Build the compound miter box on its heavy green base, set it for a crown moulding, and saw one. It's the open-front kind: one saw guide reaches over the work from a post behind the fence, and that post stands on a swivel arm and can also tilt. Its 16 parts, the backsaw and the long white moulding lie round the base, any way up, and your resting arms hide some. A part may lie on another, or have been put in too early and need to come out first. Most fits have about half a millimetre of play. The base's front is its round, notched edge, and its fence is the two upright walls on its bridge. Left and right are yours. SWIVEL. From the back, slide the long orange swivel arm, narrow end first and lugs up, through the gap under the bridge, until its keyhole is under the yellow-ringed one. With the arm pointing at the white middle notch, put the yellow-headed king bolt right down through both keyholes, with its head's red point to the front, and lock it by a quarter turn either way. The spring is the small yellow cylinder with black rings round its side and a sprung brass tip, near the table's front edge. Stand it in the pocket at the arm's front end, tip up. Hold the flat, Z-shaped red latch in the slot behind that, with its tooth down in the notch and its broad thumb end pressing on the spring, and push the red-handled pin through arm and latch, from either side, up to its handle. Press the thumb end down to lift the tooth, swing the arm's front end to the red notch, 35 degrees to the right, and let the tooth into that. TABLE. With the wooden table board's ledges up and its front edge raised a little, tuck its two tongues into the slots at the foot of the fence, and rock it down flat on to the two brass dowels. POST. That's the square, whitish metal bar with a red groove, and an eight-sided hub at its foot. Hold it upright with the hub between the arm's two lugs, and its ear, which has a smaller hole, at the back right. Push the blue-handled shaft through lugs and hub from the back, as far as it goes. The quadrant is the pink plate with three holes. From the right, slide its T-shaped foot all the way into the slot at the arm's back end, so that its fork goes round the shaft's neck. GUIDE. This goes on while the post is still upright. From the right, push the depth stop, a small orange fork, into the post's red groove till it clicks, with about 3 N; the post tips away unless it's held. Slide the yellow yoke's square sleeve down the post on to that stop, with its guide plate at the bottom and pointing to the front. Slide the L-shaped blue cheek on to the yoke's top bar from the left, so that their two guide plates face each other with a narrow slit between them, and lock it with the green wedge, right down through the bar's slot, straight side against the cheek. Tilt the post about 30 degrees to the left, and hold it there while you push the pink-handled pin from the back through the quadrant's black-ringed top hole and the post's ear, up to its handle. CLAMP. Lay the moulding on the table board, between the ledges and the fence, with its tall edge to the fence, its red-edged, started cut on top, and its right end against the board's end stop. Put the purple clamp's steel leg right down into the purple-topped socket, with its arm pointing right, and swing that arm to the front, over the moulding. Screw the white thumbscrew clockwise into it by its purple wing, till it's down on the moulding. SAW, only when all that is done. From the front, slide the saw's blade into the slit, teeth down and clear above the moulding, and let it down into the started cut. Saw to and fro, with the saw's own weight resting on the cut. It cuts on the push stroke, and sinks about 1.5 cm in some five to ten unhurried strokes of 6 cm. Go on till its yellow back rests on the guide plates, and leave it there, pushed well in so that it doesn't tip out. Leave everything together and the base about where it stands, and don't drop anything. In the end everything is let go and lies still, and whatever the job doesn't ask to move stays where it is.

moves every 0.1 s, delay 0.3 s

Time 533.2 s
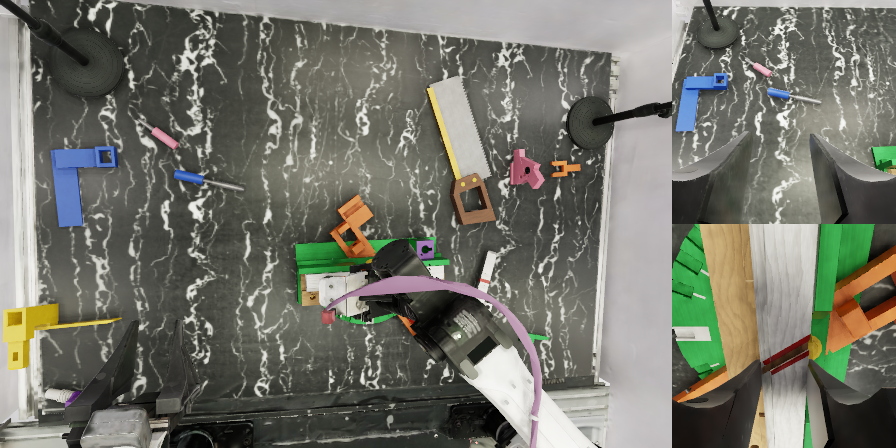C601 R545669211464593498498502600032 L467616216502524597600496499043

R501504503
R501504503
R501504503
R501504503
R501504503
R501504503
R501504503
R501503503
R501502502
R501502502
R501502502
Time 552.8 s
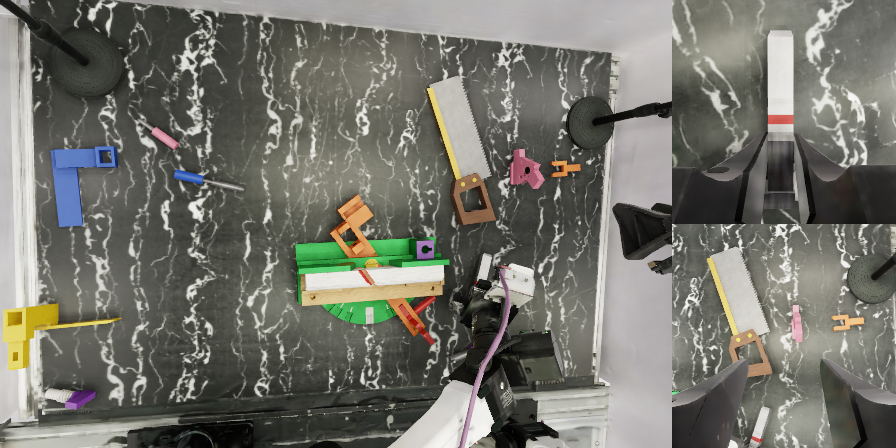C601 R617608245501555583600501498056 L603676204538574555592471475018

R477520490491496510485 L488433496506505496490
R468526486488494514488 L485441494506505498490
R467528486487494514500 L485452494504505499490
R463533482484493515500 L483454493504505500490
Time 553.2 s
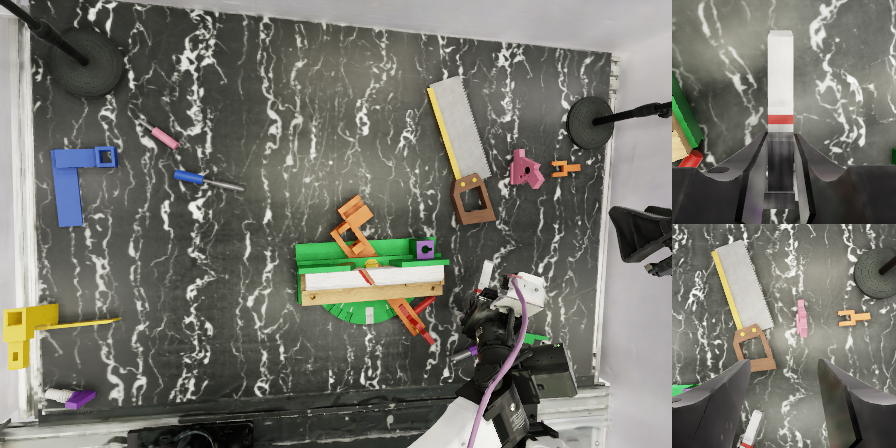C601 R616609243498558582600504500042 L599664203538574556592473472018

R462536478481494517500 L481456492504505501490
R467534480483495515500 L483462493504504500490
R464537477480495516500 L478459491504505501490
R463538475479495517500 L473456489505506502490
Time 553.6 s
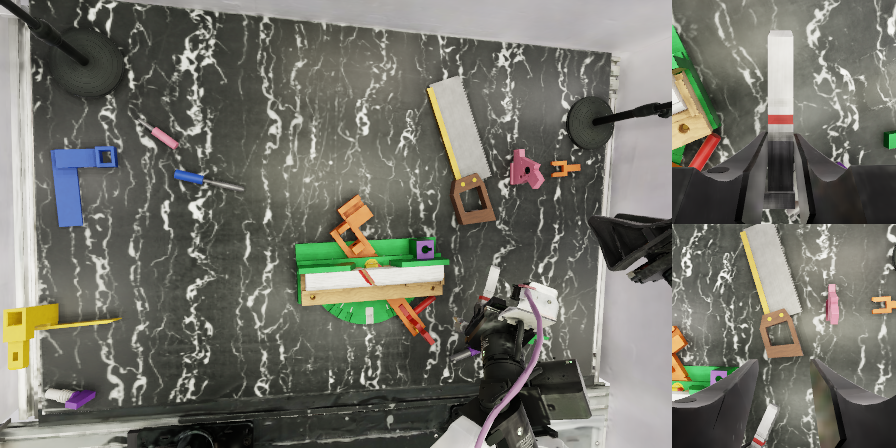C601 R607613240486563576599516505041 L595656202538574556592476469018

R467532478481495514500 L477459490504506501490
R467533476480496514500 L472455489505506502490
R468531475479496514500 L468454488506507503490
R469532476479497514500 L466459487505507504490
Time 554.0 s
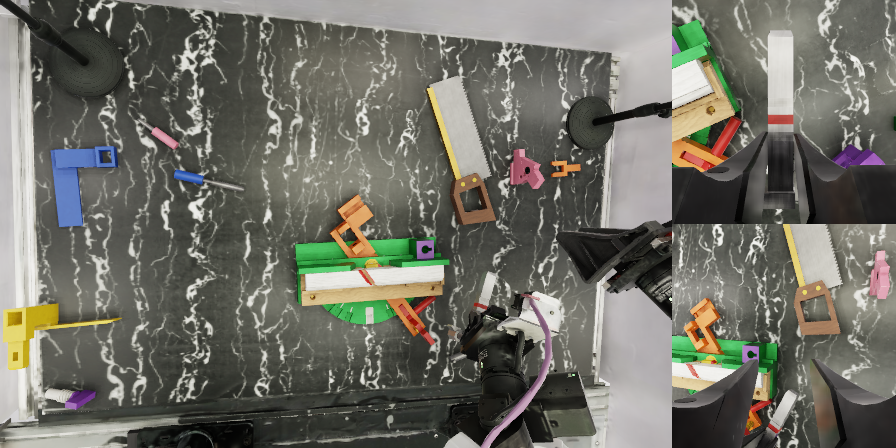C601 R598618234474569567595530506041 L589651199536575555592482465018

R469532474478497514500 L461458486506509505490
R470531474477497514500 L460458486506509505490
R470530473477497514500 L456460486507510507490
R476526479480498511500 L466467489506508505490
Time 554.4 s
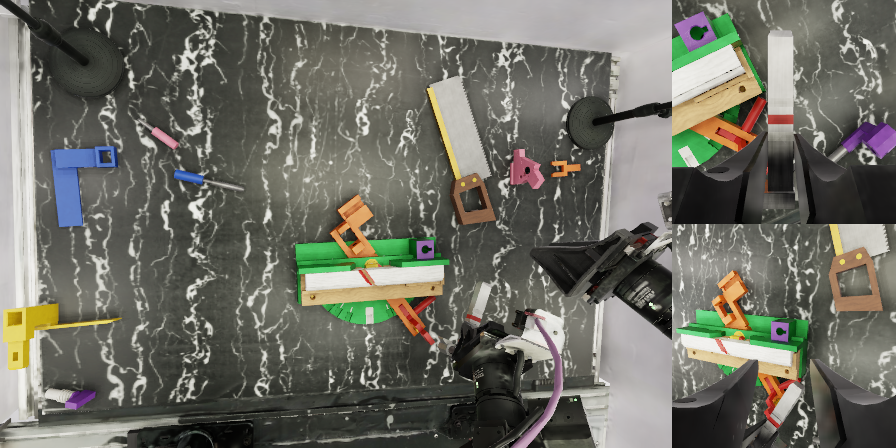C601 R591621229464573558591541505041 L581642197535575556591487461018

R477526477480498510500 L465470490506509506490
R476524476479498510500 L462473490506510507490
R473525473477498511500 L455474489507511510490
R478523477480498509500 L463476491506509507490
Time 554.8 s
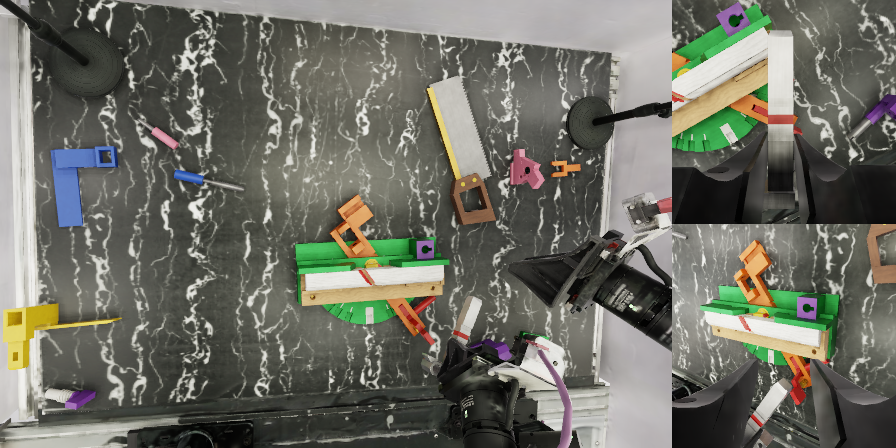C601 R585623224455575549586551501041 L571634194534575557589494454018

R476523474477498510500 L462472494508511507490
R475522471475499512500 L460474496509512509490
R475521471476499511500 L461479496509512510490
R472521466472499512500 L461479502511513512490
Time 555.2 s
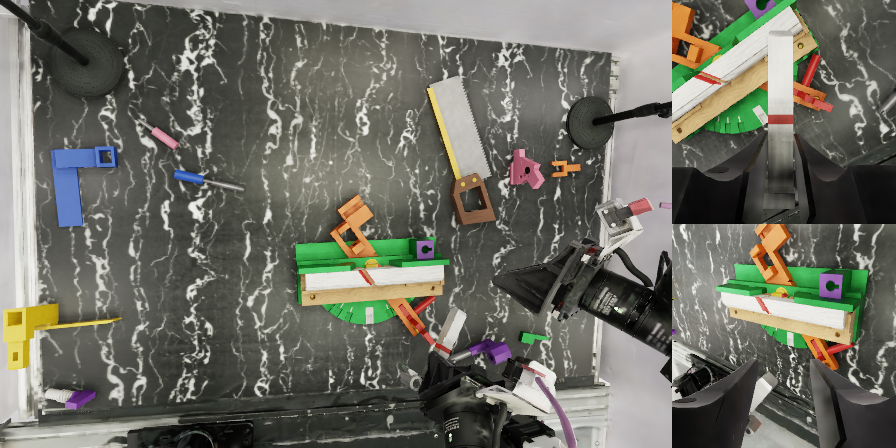C601 R580625219449576540582557497041 L561629191533575557585504447018

R469518463470499513500 L463478508513514513490
R467516460467500515500 L468484512515515517490
R466516457464500515500 L474489515516514519490
R467514457463501514500 L484502508517510521490
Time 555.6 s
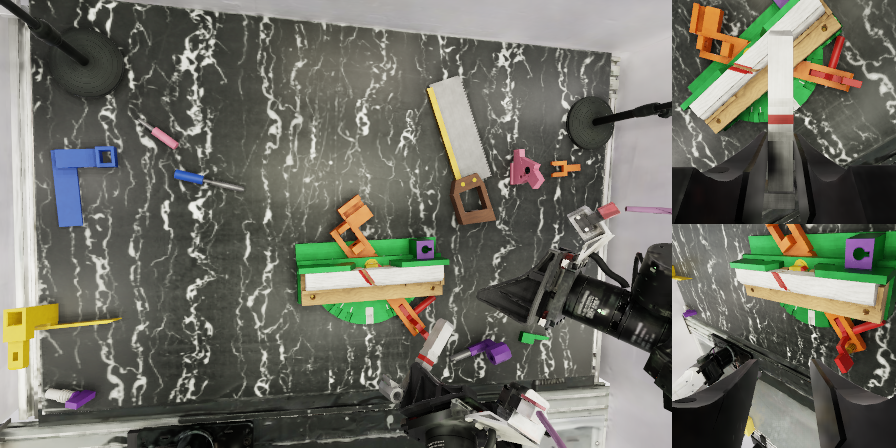C601 R573626213441575528576564488041 L552625191531574559577517438018

R467511459463501514500 L491513501517505521490
R475509468470501510500 L496511499514502515490
R479508473473501508500 L501512492512500510490
R482508478476501506500 L502512492511497507490
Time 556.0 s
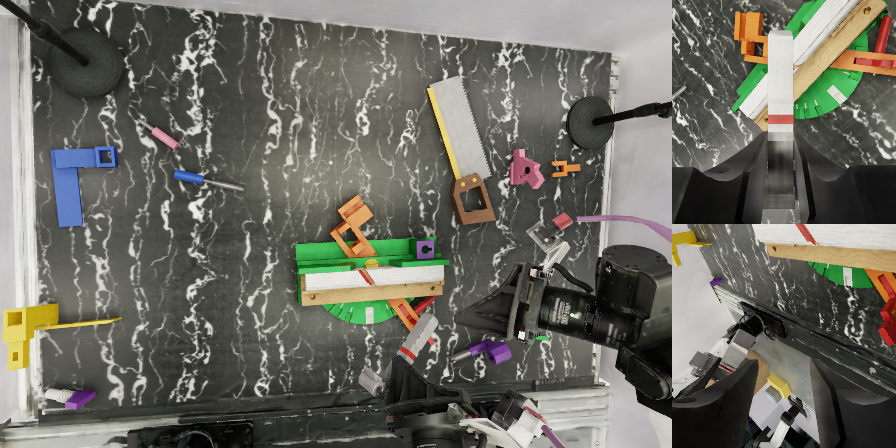C601 R565628203431572510567569472041 L545626194522571566565540435018

R483510478477501506500 L499514491511495506490
R485511479478500505500 L500514490510495504490
R488511483480500504500 L499511494508495502490
R488510486483500504500 L497507496507495501490
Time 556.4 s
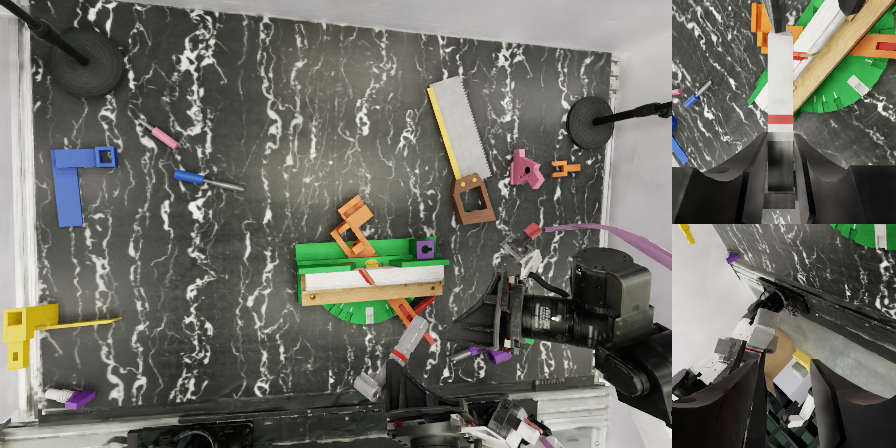C601 R559627198426568501562568462041 L545630190516567572559552438018

R488511486484500503500 L498505497507496500490
R488512486485500503500 L497506495506496500490
R488512488486500503500 L497508494506497501490
R488511489488500503500 L497507494506497501490
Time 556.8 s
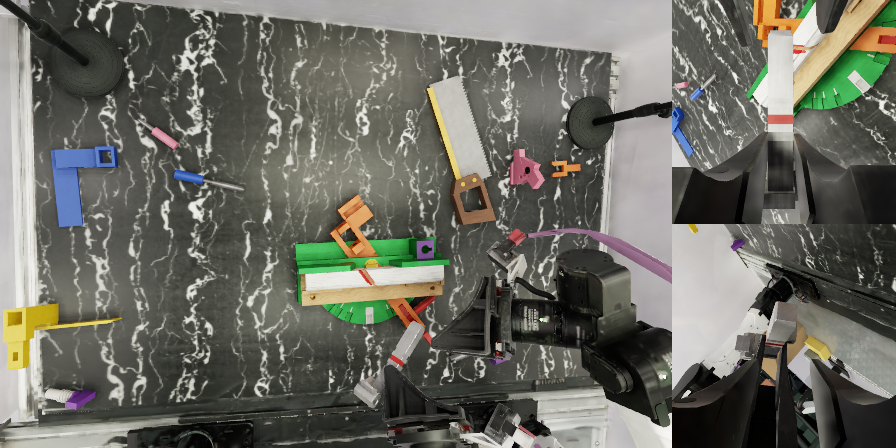C601 R557628196425566496560566456041 L545632188513564576560556443018

R488510489488500503500 L496507495506497501490
R490509491489500503500 L496506497505497501490
R493507492490500502500 L496504499504497501490
R495507494491500502500 L497502501504498501490
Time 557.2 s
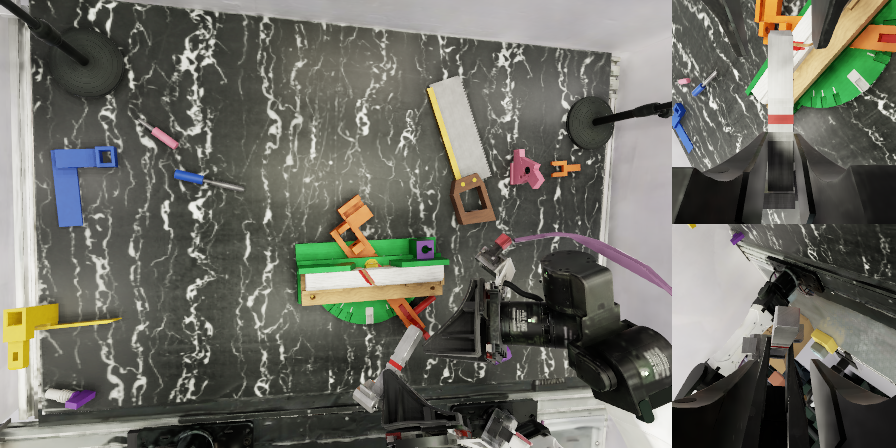C601 R555630194424565493560565452041 L545634185511562578560558445018

R496507494492499502500 L496502501503498501490
R496507493492499502500 L496502500503499501490
R496507493492499502500 L496501500503499501490
R496507494492499501500 L497501500503499501490
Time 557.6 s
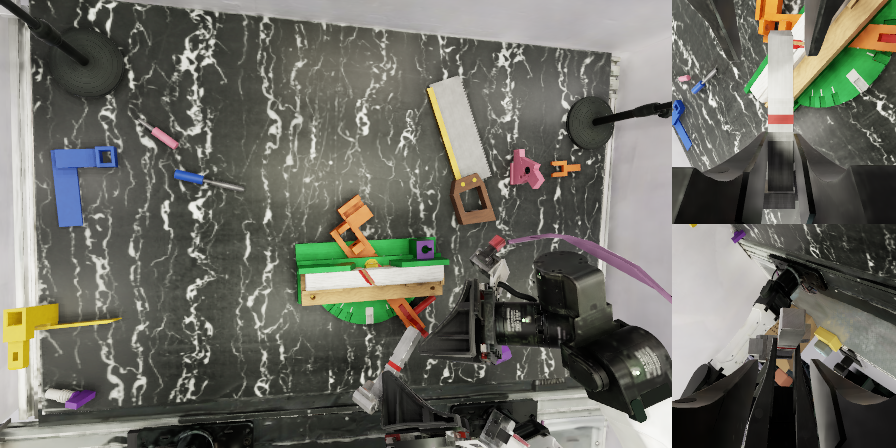C601 R554630194424564492559564451041 L545634185510561579561559447018

R497506496494499501500
R499504498496500500500
R500501498
hold
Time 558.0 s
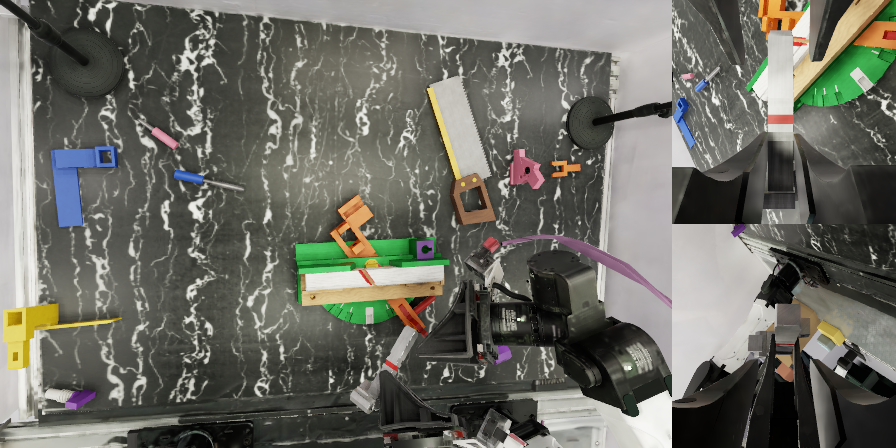C601 R553631193423562488558563448041 L544635185509559580560561448018

hold
hold
hold
hold
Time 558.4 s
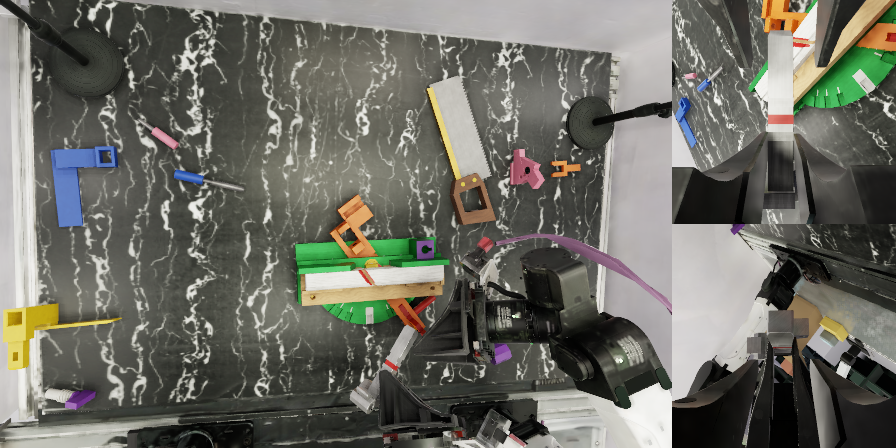C601 R552632192422562487558562447041 L544635185508558581561561449018

R495502499502500500500
R490506498502500501500
R486509497
R485508499
R489503502504501501500
R491502504505501501500
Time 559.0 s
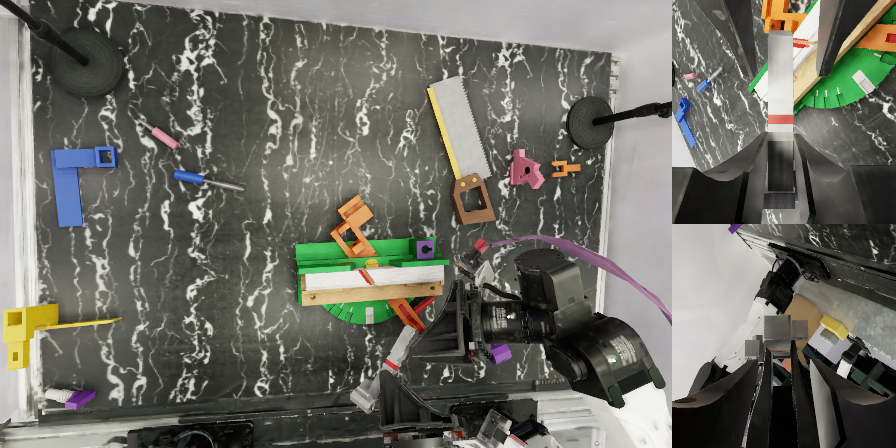C601 R550634191423562485559560446041 L544635185509558581561561449018

R493502504504501501500
R493502503504501501500
R492503502504501500500
R492504502504501500500
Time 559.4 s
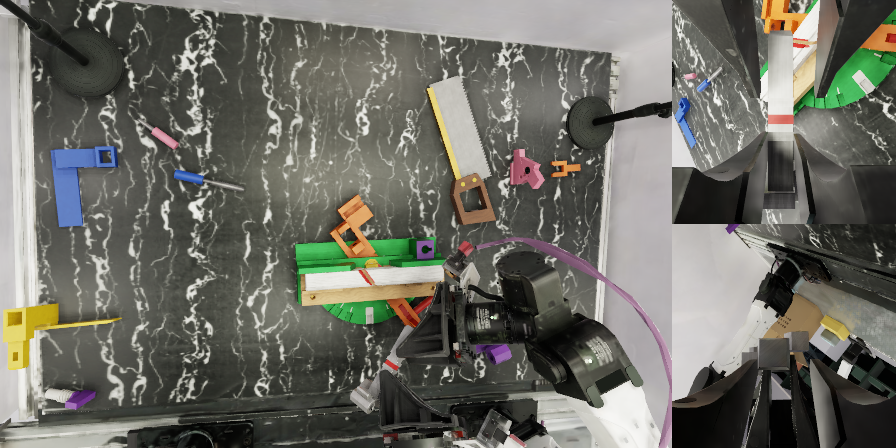C601 R547636190422561485558561446041 L544635185509558581561561449018

R492504503504501500500
R494503504504501500500
R497501505504501500500
R499501505504501500500
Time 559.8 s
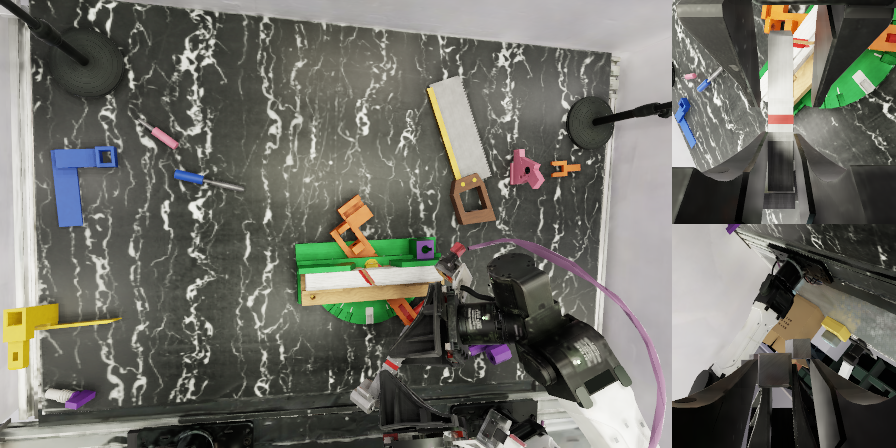C601 R545637189422561484558561446041 L544635185509558581561561449018

R500501504504501499500
R500501504504501499500
R500501504504501499500
R500501503504501499500
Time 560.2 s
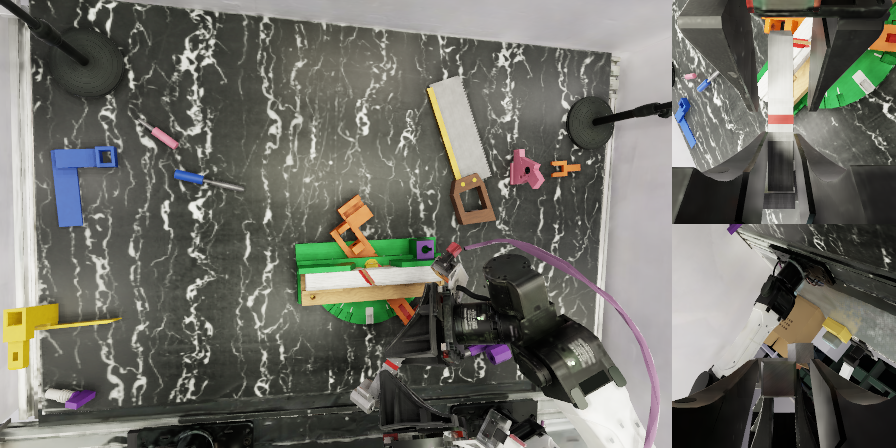C601 R544637190422560485558562446041 L544635185509558581561561449018

R501501502503501499500
hold
R501498501
R500498501
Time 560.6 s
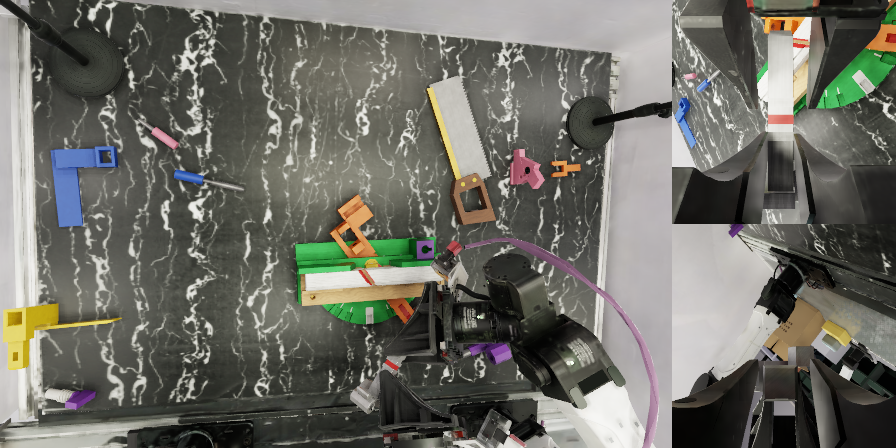C601 R544638190422561486558562447041 L544635185509558581561561449018

hold
hold
R500499500500500500460
R500499500500500500460
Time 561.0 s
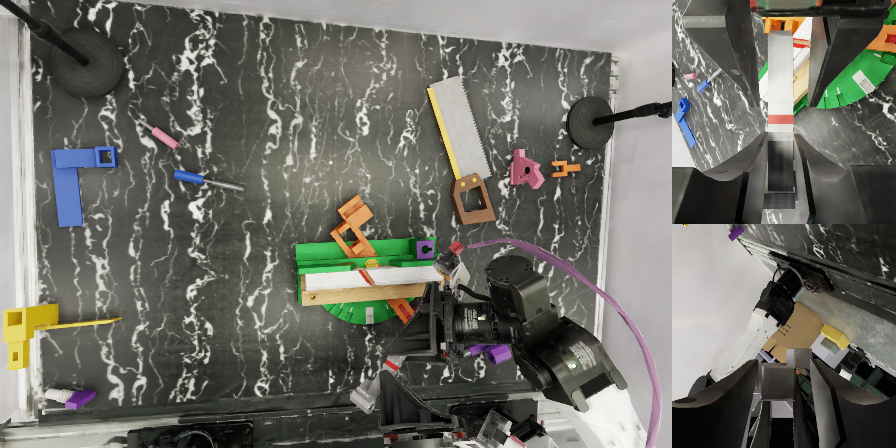C601 R544638190422562488558563448041 L544635185509558581561561449018

R500499500500500500474
R500500500500499500483
R500500500500499500483
R500500500500499500483
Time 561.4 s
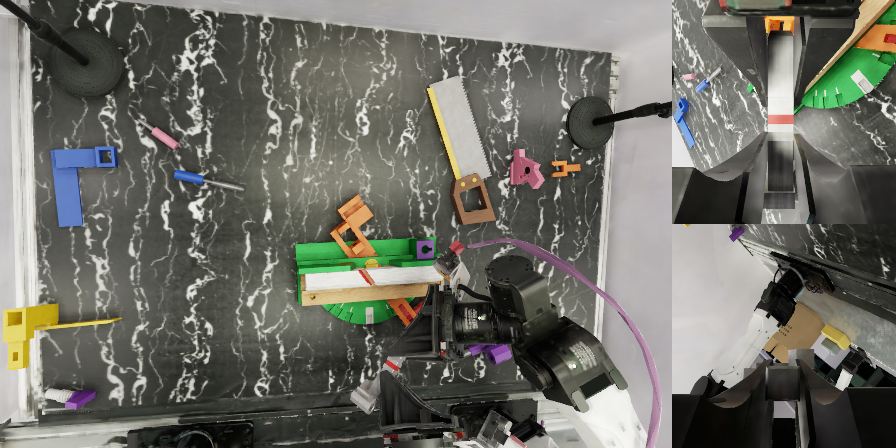C601 R544638191422561488558563447018 L544635185509559580561561449018

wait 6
L499500500500500500518
L499500500500500500518
L499500500500500500517
hold
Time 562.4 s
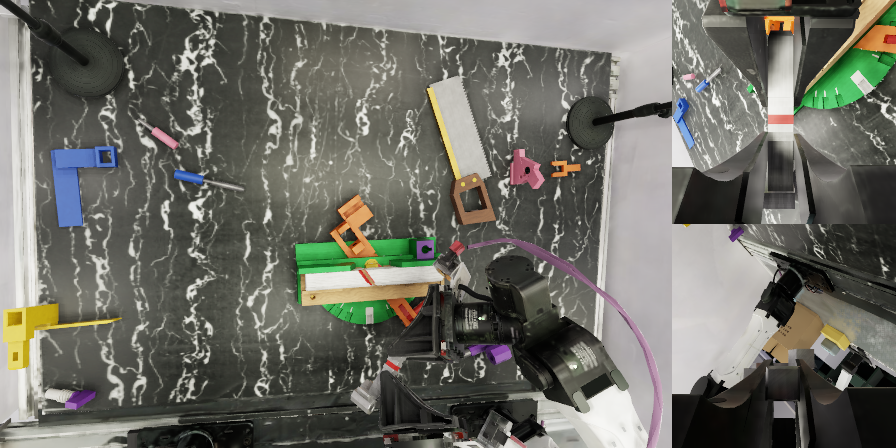C601 R544638191422562488558562448018 L545635185509558581561560449018

R499498500 L500503500
R499497500 L500504500
R499497500 L500504500
R499497500 L503496494
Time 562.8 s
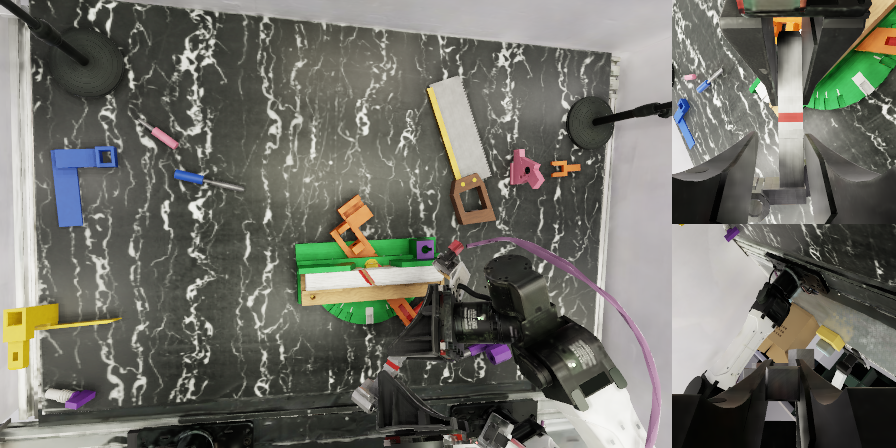C601 R544638190423562487559563450018 L544634185510558581562560450035

R499497500 L506488488
R499497500 L509480483
R499497500 L513476480
R499497500 L508487486
R499497500 L501498493499498504500
R499498500 L497504498499498504500
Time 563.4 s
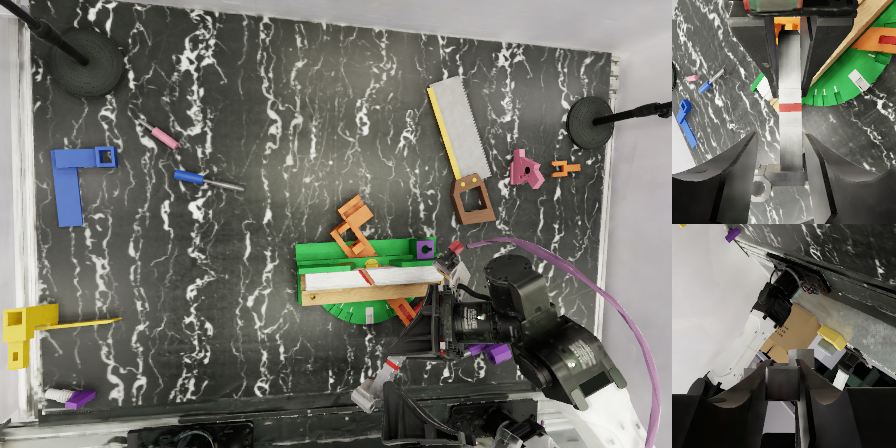C601 R544638190423562487559562448018 L547627181513558581562559448035

R499498500 L499504500500498503500
L502503500
L502503501
L503503500
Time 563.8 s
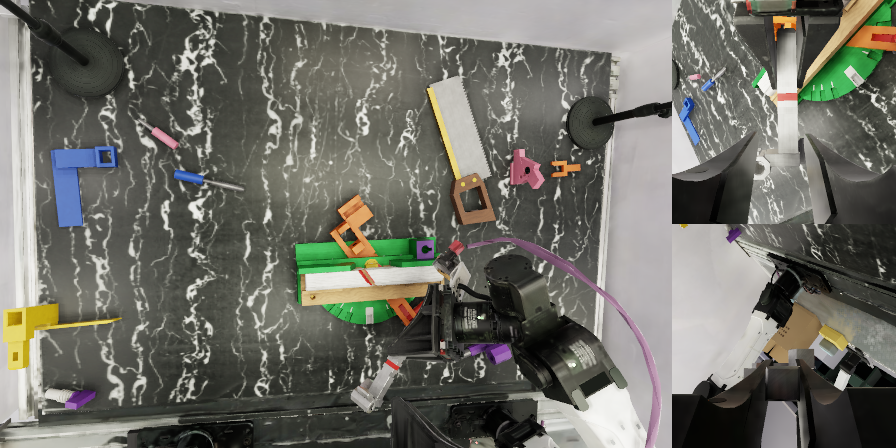C601 R544638191423562488559562448018 L547626179511558580561560448035

L502501500
hold
hold
hold
